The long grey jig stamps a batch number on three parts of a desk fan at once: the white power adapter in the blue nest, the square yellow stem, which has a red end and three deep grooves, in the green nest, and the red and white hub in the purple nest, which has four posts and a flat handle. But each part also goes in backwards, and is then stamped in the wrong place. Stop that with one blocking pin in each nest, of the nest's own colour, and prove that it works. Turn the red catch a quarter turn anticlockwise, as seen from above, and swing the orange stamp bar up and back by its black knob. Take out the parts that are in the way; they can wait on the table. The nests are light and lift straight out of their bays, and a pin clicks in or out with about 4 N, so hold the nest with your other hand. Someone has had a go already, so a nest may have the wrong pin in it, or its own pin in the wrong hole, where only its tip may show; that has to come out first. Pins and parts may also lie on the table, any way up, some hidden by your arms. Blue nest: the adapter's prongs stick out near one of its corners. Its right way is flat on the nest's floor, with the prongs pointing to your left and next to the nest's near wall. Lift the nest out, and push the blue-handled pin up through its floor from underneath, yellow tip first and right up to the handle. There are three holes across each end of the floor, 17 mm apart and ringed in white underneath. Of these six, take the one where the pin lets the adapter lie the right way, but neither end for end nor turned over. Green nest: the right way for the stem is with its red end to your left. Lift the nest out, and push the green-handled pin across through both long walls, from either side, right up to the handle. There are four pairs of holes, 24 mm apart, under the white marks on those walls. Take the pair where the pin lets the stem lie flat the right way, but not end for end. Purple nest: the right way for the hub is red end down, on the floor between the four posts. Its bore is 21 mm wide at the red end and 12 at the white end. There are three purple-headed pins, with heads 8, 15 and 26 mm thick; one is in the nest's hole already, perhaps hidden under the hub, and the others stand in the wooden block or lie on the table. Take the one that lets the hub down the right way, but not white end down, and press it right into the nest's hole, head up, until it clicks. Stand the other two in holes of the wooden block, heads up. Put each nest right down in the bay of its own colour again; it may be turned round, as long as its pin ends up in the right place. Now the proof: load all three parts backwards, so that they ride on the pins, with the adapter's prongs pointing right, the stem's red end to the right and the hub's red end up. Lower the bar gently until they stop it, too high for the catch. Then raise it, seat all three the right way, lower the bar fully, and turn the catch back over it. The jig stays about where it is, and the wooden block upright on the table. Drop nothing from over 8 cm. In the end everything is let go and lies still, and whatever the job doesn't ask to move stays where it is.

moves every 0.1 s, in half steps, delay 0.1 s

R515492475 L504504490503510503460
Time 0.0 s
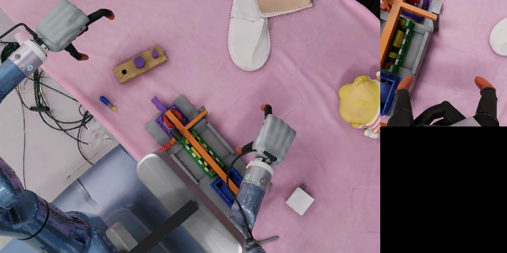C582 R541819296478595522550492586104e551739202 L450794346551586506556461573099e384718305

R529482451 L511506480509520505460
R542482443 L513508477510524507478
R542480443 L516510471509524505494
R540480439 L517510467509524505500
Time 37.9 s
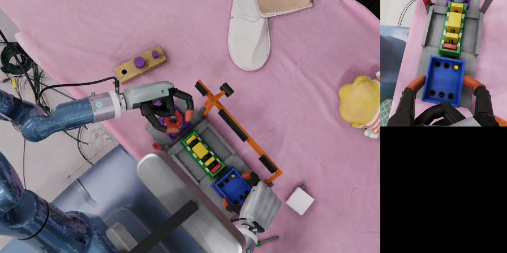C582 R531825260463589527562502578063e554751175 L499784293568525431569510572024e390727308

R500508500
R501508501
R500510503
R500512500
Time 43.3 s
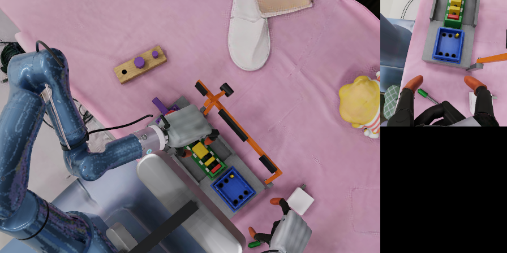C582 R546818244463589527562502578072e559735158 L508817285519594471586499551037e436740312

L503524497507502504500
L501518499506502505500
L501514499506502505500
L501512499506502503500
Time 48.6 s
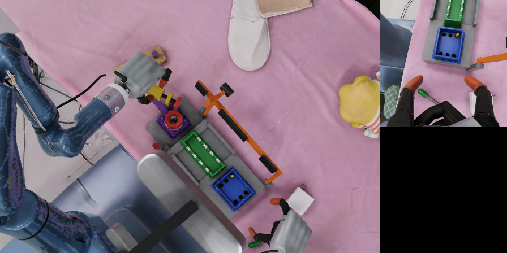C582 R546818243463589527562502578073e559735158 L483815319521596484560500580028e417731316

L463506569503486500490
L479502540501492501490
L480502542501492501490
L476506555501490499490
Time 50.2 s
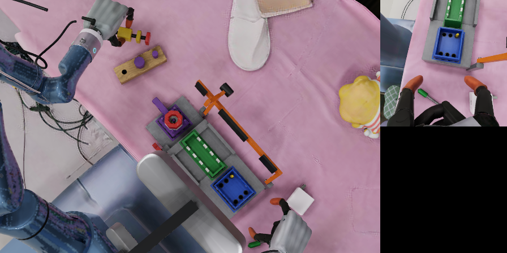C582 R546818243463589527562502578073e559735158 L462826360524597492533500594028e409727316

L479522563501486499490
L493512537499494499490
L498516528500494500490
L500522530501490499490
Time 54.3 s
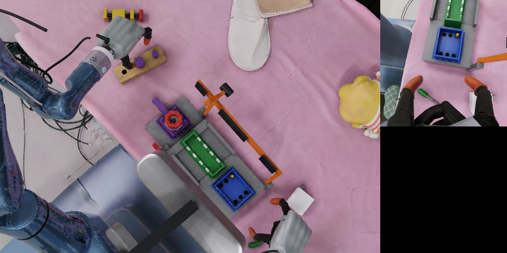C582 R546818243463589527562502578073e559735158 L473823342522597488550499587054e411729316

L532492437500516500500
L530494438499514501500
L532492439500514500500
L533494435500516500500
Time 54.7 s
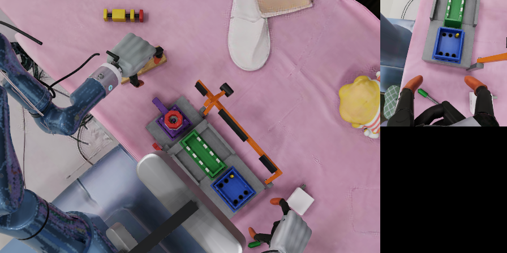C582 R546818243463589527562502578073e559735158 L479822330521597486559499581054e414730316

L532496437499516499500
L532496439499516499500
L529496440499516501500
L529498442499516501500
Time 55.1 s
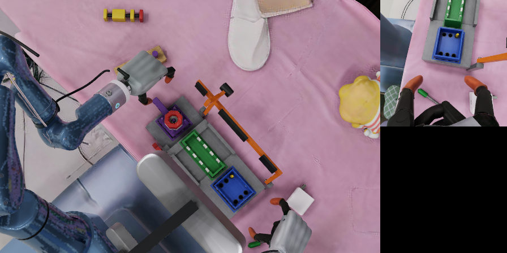C582 R546818243463589527562502578073e559735158 L485821317519597484568499574054e418734316

L519500463500510500500
L515504470500508500500
L513506471500510500500
L513508471499510499500
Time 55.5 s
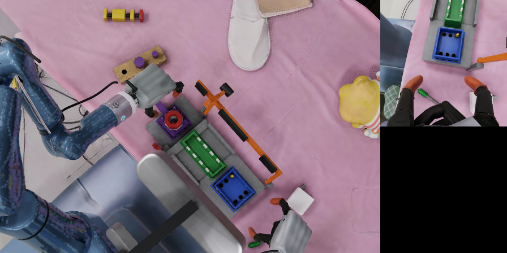C582 R546818243463589527562502578073e559735158 L489821311518597482572499569054e421736315

L511508477500508500500
L509506481499506501500
L508504486499506501500
L505504486500506500500
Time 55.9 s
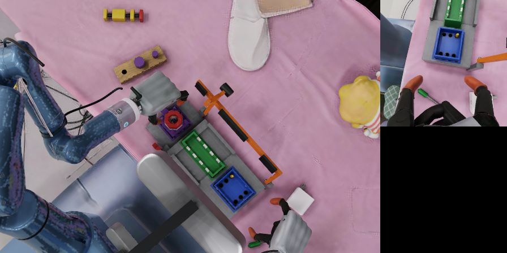C582 R546818243463589527562502578074e559735158 L491822307517597481575500566054e422738315

L507506484501506501500
L507506484501506501500
L504504490
L501502496
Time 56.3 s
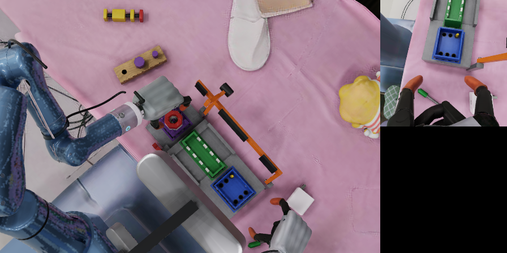C582 R546818243463589527562502578074e559735158 L492823304517597481577499563054e423739314

hold
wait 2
L501510499
L500520497500498500500
L500520494
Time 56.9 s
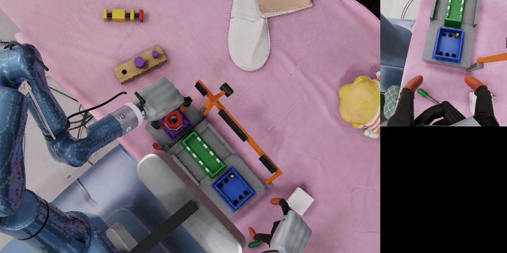C582 R546818243463589527562502578074e559735158 L493825304517597481577499563054e424740314

L498516496
L501514499
L500516497499498501500
L500516494
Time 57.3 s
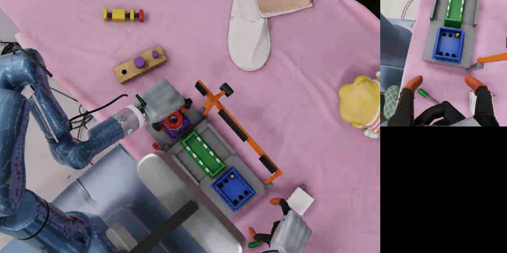C582 R546818243463589527562502578074e559735158 L493828304517597481577499564054e424743312

L500510497
L499504499500498500490
L499504499499500499490
L500504500499500499460
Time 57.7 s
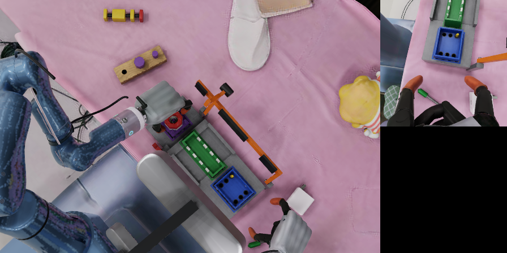C582 R546818243463589527562502578074e559735158 L493829303517597481576499565052e425744312

L500502500500500500460
L497500500501500501463
L497500500500500500463
L499500499499500501463
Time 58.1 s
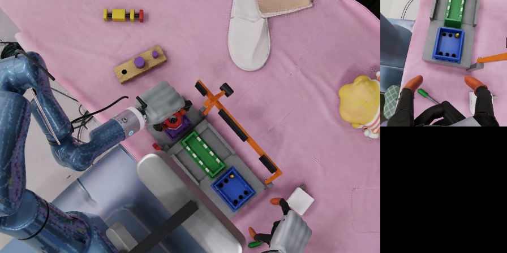C582 R546818243463589527562502578074e559735158 L493829304517597481576499565043e425744312

hold
hold
hold
hold
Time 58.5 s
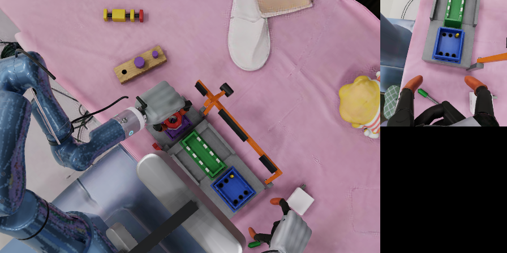C582 R546818243463589527562502578074e559735158 L493829304517597481576500565043e425744312

L500498500
L500496500
L501480501
L501466501
L503460503
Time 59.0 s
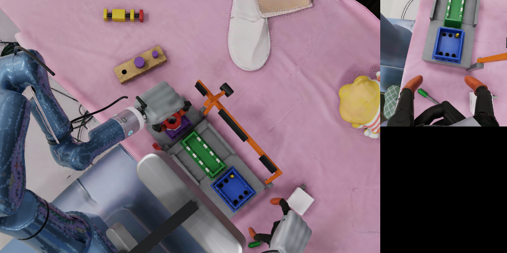C582 R546818243463589527562502578074e559735158 L492826303516597480577501564043e425742313

L503460503
L504460504
L503460506
L491444513501490499490
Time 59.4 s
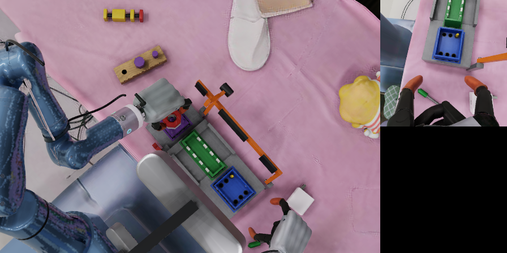C582 R546818243463589527562502578074e559735158 L492819303516597480577501564043e424737315

L481426520501482499490
L492450547501480499490
L504480569501482499490
L506494558501488499490
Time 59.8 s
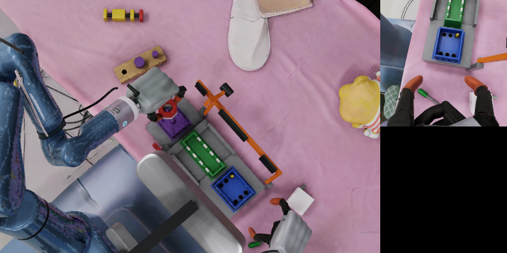C582 R546818243463589527562502578074e559735158 L490810311518597483568500574043e423731317

L517510549501492499490
L529528551500492500490
L527526547500492500490
L528530540500492500490
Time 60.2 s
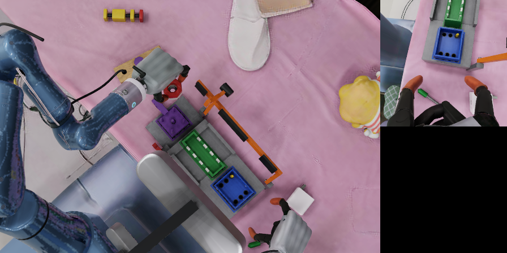C582 R546818243463589527562502578074e559735158 L494813322519597484563500577043e425730317

L533536544501490499490
L531532537500492497490
L531536534499494499490
L532542539500492500490
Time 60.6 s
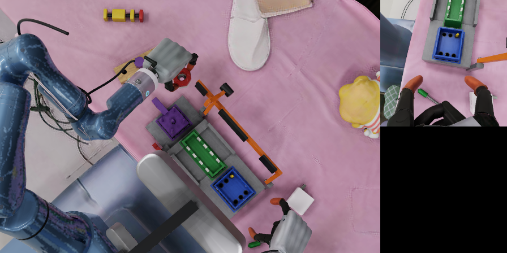C582 R546818243463589527562502578074e559735158 L500821330520597486558500581043e429734316

L529538533500492500490
L523536522499494499490
L518534516499494499490
L515530511
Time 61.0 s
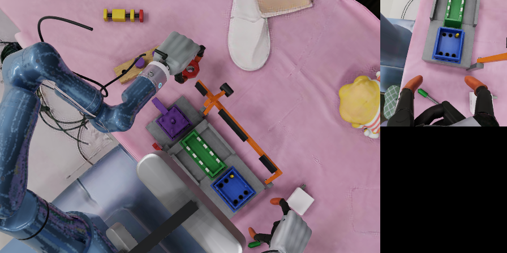C582 R546818243463589527562502578074e559735158 L504829336521597487554500584043e433739313

L513524509501496499490
L512518508
L509514505
L509510505
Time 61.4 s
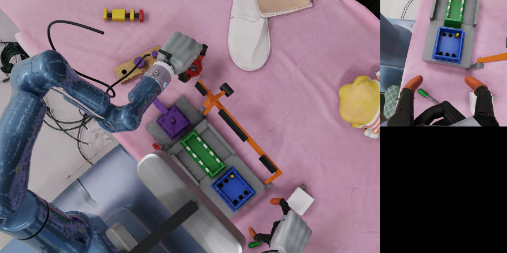C582 R546818243463589527562502578074e559735158 L506833338522597487552500585043e435743311

L506512503
L503514500
L501514499
L500512500
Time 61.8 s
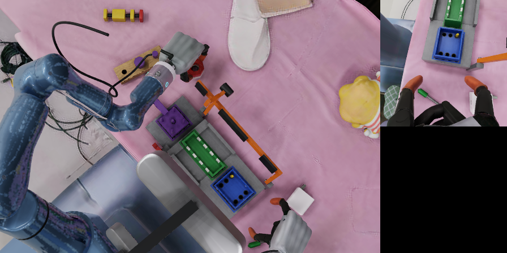C582 R546818243463589527562502578074e559735158 L506836338522597487553499585043e436744310

L500506500
hold
L499500501500498500523
L499500501500498500523
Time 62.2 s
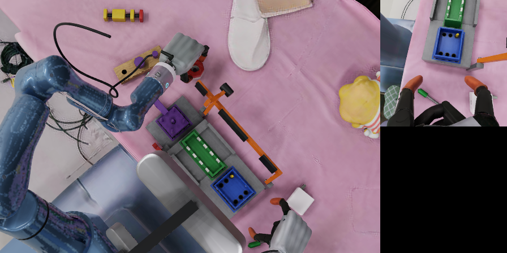C582 R546818243463589527562502578074e559735158 L506837338522597487552500585043e436745310

L500500500500498500517
L500500500500500500505
hold
hold
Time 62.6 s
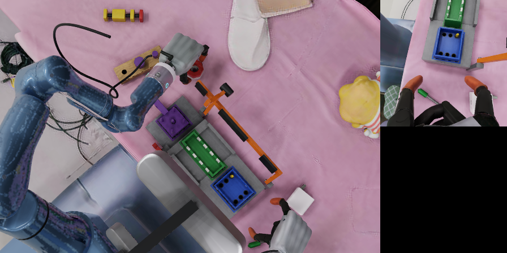C582 R546818243463589527562502578074e559735158 L506837338522597487552500585052e436745310

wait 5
R500498503504490490460 L499488501
R500498506509478478460 L499476501
R493502510510474474472 L497468503
R484502515509474476490 L499468501
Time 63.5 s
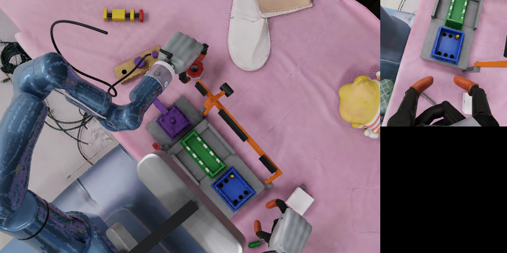C582 R546817245471592528551490585030e559736158 L506833338521597487552500585052e434742312

R477498519509472478500 L478468485496508493473
R477496519508472480500 L459466467491516489473
R482498513504480487500 L458480477494514495490
R479496513504480490500 L461492472496514493500
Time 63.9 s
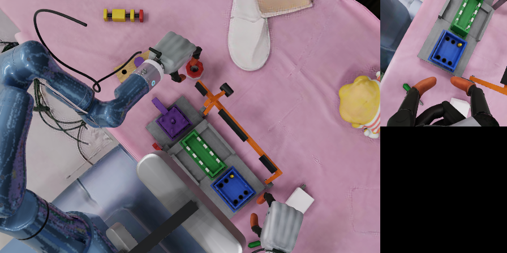C582 R542816249479594528534480592025e559737159 L500827335525595481558500581030e425737315

R474494516505474489500 L455498455493516490500
R478496515504478490500 L452506461491512495500
R478498515504478490500 L456508462493514493500
R471496519504472490500 L453510453493516490500
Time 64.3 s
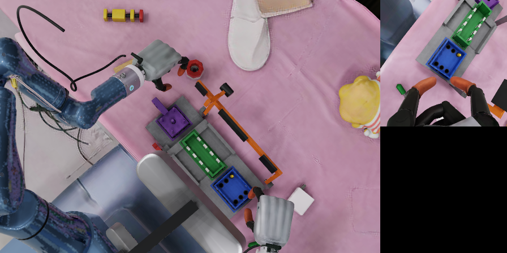C582 R537815252481594529517475595025e560736163 L492827327530592474566500575030e414736314

R475496518503476491500 L455514458494514495500
R474496519504476490500 L463524460494516492500
R467494521504470490500 L467536456491520489500
R472496518504476493500 L469536463494516495500
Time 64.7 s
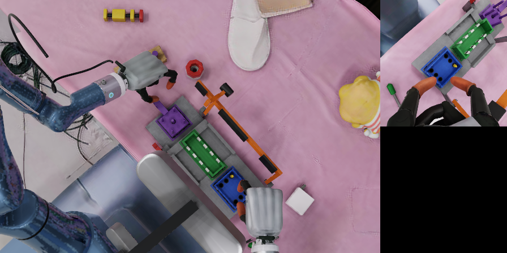C582 R531814256481594528496471596025e560735169 L484832318533587464574500568030e405738312

R468496525504474490500 L487516479499508499500
R456494533505468489500 L500502494
R445492541507464487500
R443498543504464487500
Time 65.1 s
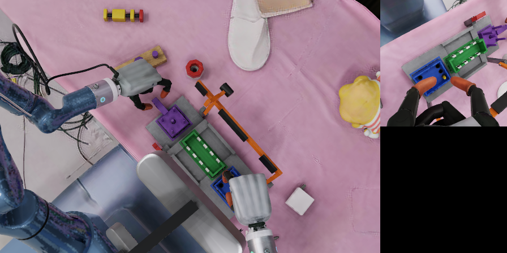C582 R523812262482595527474469591025e560733178 L482834316532587463576500565030e402740310

R460498531503476491500
R463500534502482489500
R455502543501478487500
R449498546502478489500
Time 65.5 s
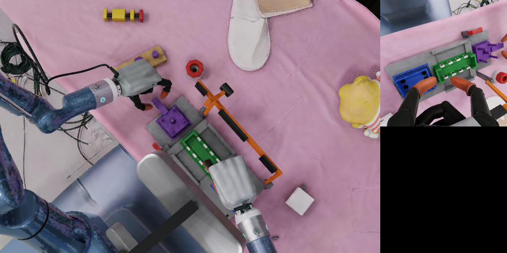C582 R514812270485596525457471585025e559732189 L482834316533587463576500565030e402740310

R452502548500482486500
R451506553498482484500
R448502556498482484500
R469502534500490492500
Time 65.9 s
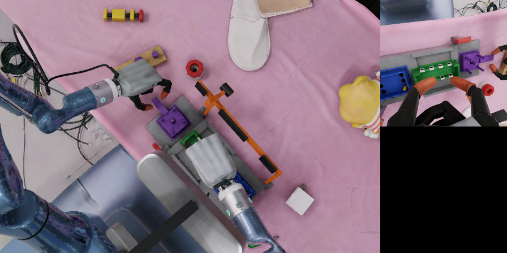C582 R505813280493597523443477579025e554730200 L482834316533587463576500565030e402740310

R470506535498492490500
R465514549497492486500
R452510560497490483500
R470508535498494490500
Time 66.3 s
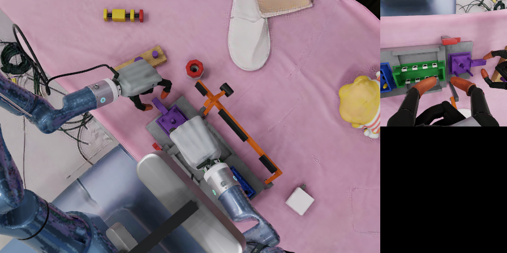C582 R498815289501598521437484576025e549729209 L482834316533587463576500565030e402740310

R474512536497496492500
R475520548495498487500
R469518551497496486500
R476516538497496489500
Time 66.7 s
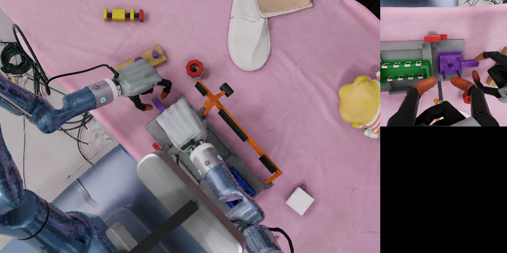C582 R494817298508598519434491575025e542730217 L482834316533587463576500565030e402740310

R489520523497500489500
R498526514498502490500
R499526507498502493500
R500520506
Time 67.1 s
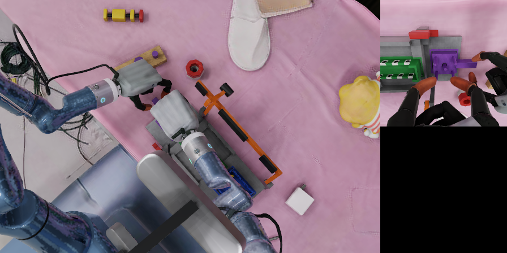C582 R493822301515597518434496575025e537731221 L482834316533587463576500565030e402740310

R499516504498500496500
R500514506
R497512503498500496500
R500512503
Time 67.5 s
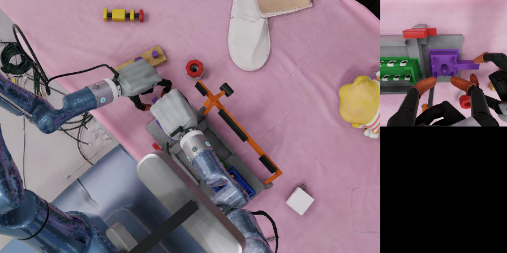C582 R494825303518597518434499575025e535733222 L482834316533587463576500565030e402740310

R497512503499502499500
R500512503500500497500
R497508500
hold
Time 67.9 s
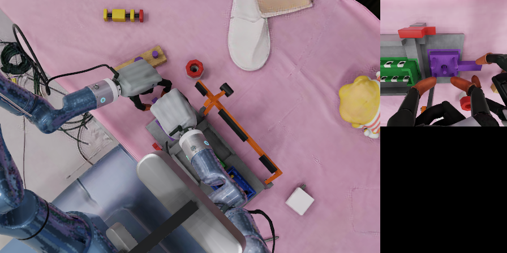C582 R494827303519597517435500576025e534735222 L482834316533587463576500565030e402740310

hold
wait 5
R500508500
R501518501
R500524500 L501508499
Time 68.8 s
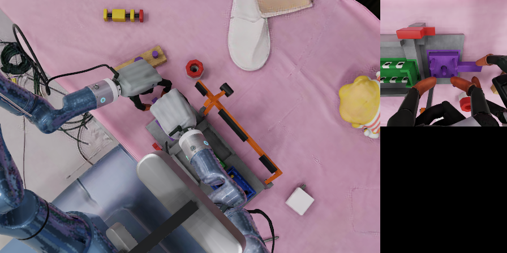C582 R494828303519597517435500576025e533736222 L482834316533587463576500565030e402740310

R500522500 L503514497
R499514499 L503512497
R501512499500502497500 L501512496
R501512499 L501512496
